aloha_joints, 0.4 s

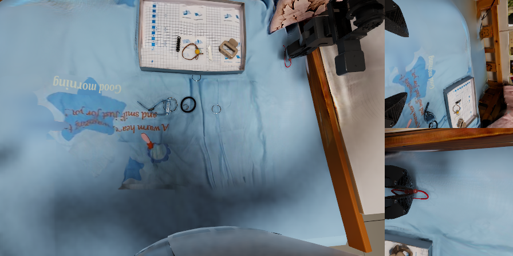R joints -80 -47 97 -63 64 -58 25, 513 -341 120, 16 4 -99, -5 100 3, 6. L joints 32 7 60 -140 2 45 -78, 268 431 280, 75 -35 -57, -40 -92 4, 92. Camera 157 41 680, 24 -9 -97, -7 -99 8
[0.566, 0.123, 1.039, -2.437, 0.027, 0.782, -1.360, 1.00, -1.401, -0.815, 1.685, -1.107, 1.110, -1.004, 0.443, 0.07]

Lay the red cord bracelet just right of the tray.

[0.566, 0.123, 1.039, -2.437, 0.027, 0.782, -1.360, 1.00, -1.405, -0.811, 1.689, -1.071, 1.141, -1.004, 0.393, 0.00]
